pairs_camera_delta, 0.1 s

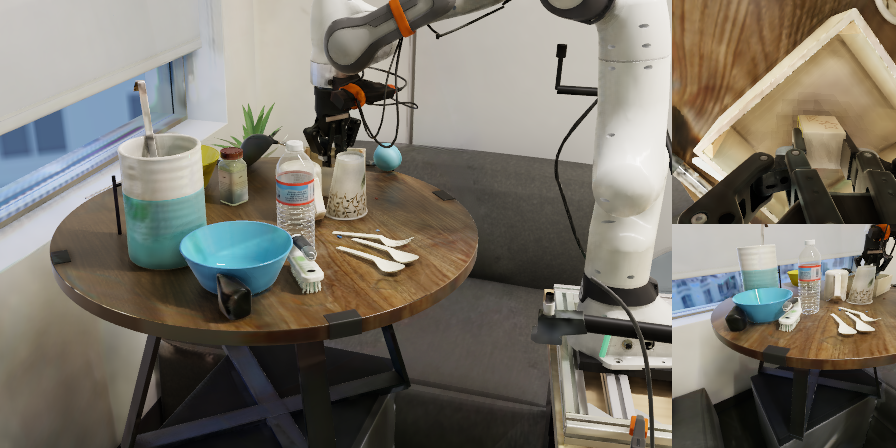R -6 -123 1664, 1 92 40, -76 27 -60, 31. Camera 590, 0 -92 -39

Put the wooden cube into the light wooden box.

position x=-2 y=+10 z=-1 rotation rx=-0.4 ry=+1.6 rz=+1.3 grip=-31
